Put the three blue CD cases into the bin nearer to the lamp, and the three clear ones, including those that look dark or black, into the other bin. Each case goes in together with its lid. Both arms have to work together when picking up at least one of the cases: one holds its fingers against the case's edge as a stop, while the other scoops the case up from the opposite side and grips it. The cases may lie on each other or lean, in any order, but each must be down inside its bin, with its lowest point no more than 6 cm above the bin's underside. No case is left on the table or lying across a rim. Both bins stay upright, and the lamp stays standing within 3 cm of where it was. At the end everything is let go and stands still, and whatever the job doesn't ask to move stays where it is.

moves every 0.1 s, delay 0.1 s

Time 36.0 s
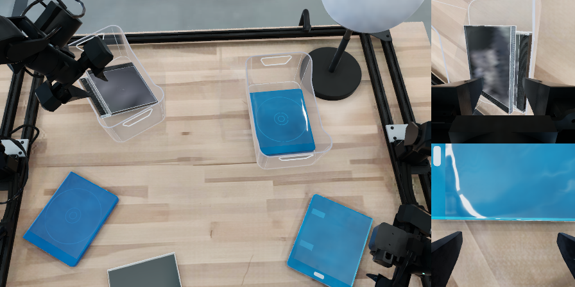C566 R576691273472595513544500590079 L428681367533592520422539451053

hold
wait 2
L500493499
L499487498
L506481491503512502500
L513478485506522503500
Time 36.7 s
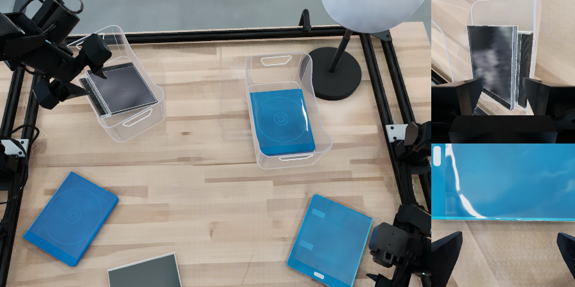C566 R576691273472595513544500590079 L429678366533592520421539453053

L521479479509533504500
L524482477510538504500
L527486474511540503500
L528488473511540503500
L530490471511540503500
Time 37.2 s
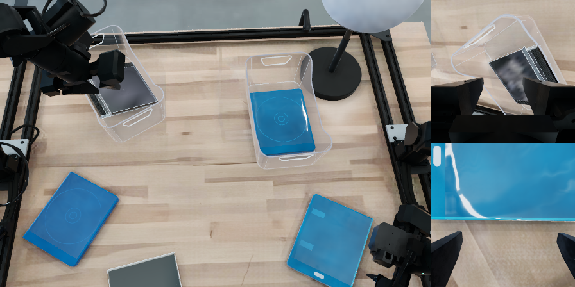C566 R576691273472595513544500590079 L440669356537592512407536512053

L531492470511540502500
L533495469511540501506
L534497468511539501506
L536502466510538500506
L536507463509538500500
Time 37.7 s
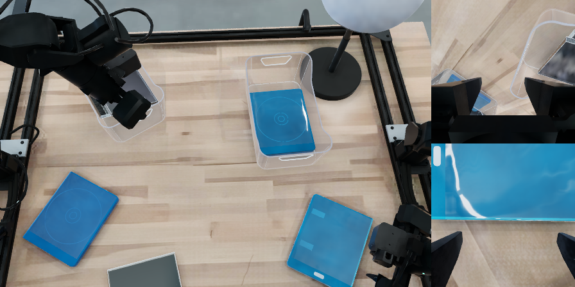C566 R576691273472595513544500590079 L457666342539592501438525575058

L538514461508538499500
L538519460507538498500
L539524459506537497500
L539526459506536495500
L539526459507535493505
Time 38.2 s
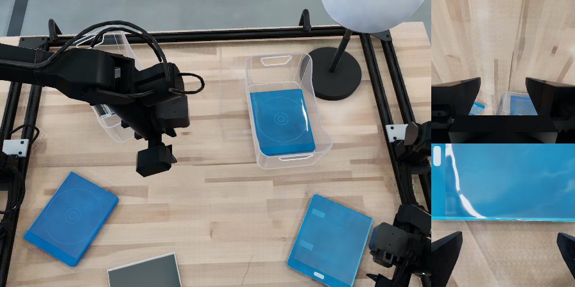C566 R576691273472595513544500590079 L477676323537592487498515599060

L539526460508533492505
L532524466508527493500
L526522472506522493500
L516517483504514495500
L509514491502508497500
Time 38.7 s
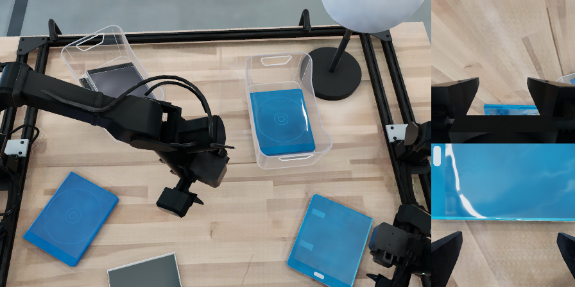C566 R576691273472595513544500590079 L494688307539590478546502589065

L504507496501503499500
L501503499
hold
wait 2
R500507500
R501514499
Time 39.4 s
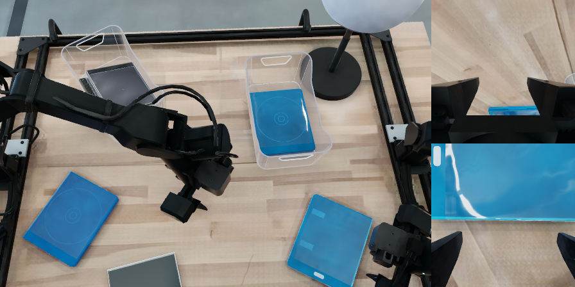C566 R576691273472595513544501590079 L495691305539589477550500587065

R501520499
R500522499
R498517500
R497512501
R493506503501500501500
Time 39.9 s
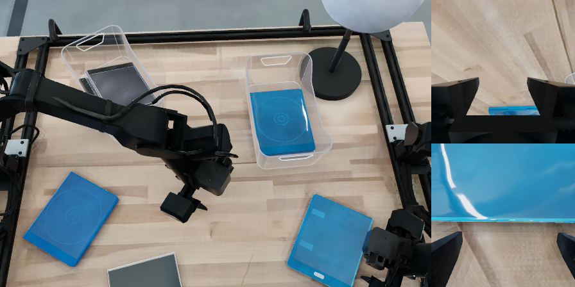C566 R575700273472595513544501590079 L495691305539589477550500586065

R489502505502500502500
R484500506503500505500
R481500506503500507500
R473500508504500508500
R466500510504500508500
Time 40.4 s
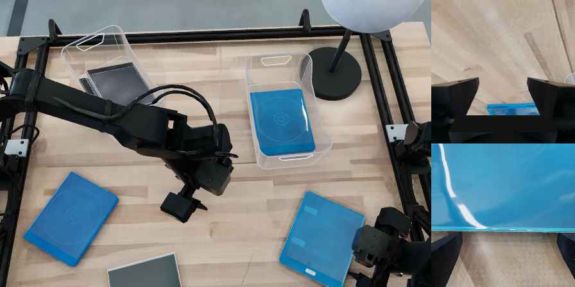C566 R568701275465592517544501590079 L495691305539589477550500586065

R458500512503500505500
R455500512
R453499513500500501500
R453499513
R454499513
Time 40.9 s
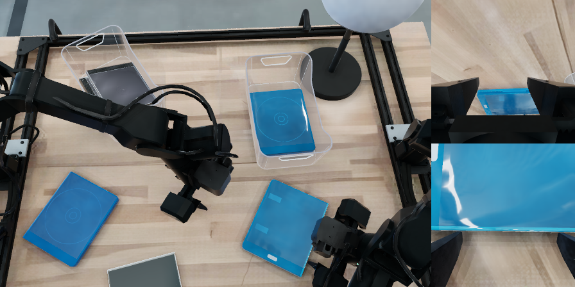C566 R547701281460589520544500590079 L495691305539589477550500586065

R454499513500500501500
R466499509
R477500506
R489500502
R496500501
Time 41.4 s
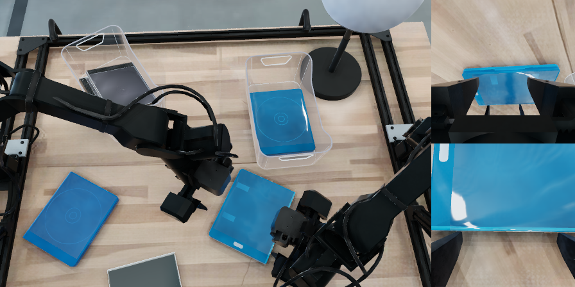C566 R530701285459589519544501590079 L495691305539589477550500586065

hold
hold
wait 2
R503501504 L502509502
R507501508 L503518505500501500500
R509501511501500501495 L501523504
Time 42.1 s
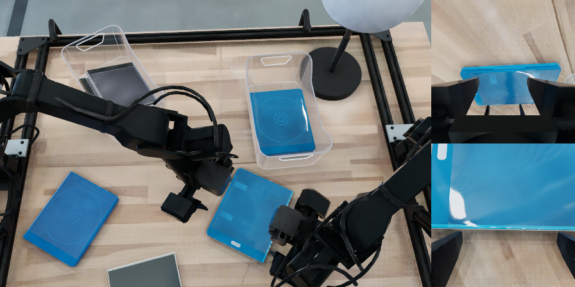C566 R531701286460589519544501590079 L496693306539589477550500586065

R510501511501500501495 L500521501
R509501510501500501493 L500514499
R509501509 L501510499
R503501508 L505504497
R498501508 L509502495
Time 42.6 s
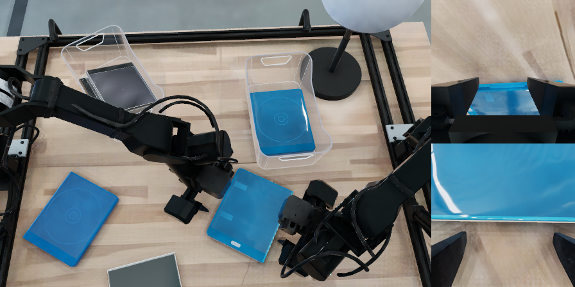C566 R535701291459589520544500590072 L496701307539589477551500586065

R496500506 L511499493
R497500503 L510499495
L506497497500502498500
L504493498501505494500
L503489498502507485500
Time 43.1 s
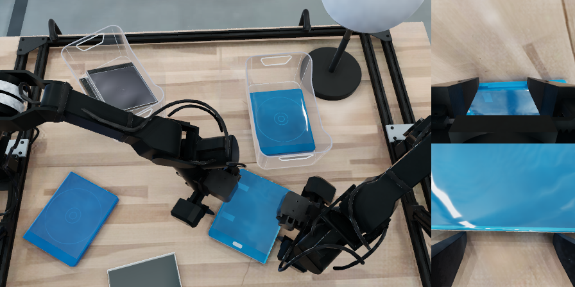C566 R535702292460589520544500590072 L499702305538590477552500586065

R498499501 L504486498503507477500
L507486497508497473500
R498499501 L510487495511488472500
R498499501 L510489495513481476500
R498498501 L508491497513478479500
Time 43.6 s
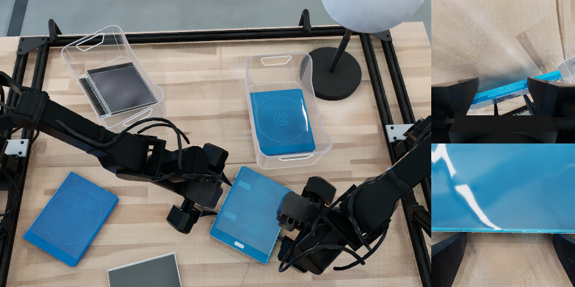C566 R535702292460589519544500590072 L501698306569572494542467585065

R498498501 L500492502513483485500
R498499501 L491496506512489491500
L495491502517503497500
L502483496523513500500
L511479488532531501500
